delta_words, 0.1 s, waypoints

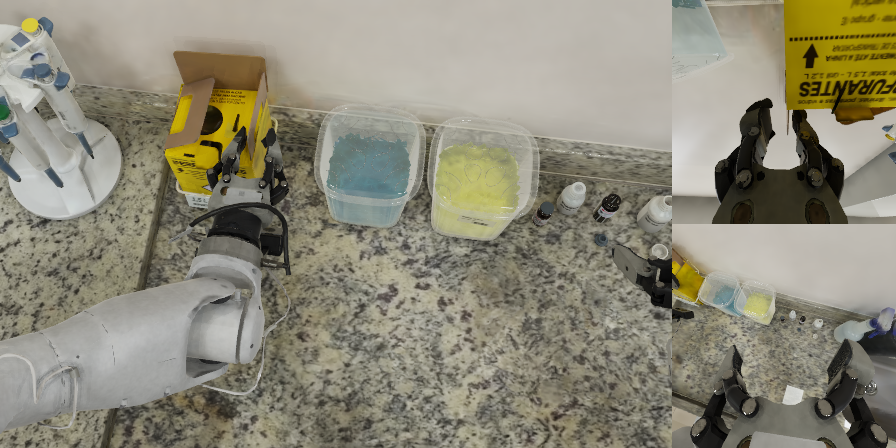R 341 736 271, -13 58 80, 99 0 16, 120. L -99 867 451, 15 7 99, -99 -1 15, 26. Camera 1059, 0 93 36, 100 0 0

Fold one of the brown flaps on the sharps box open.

L right 14 up 11 near 3 tipnear 2
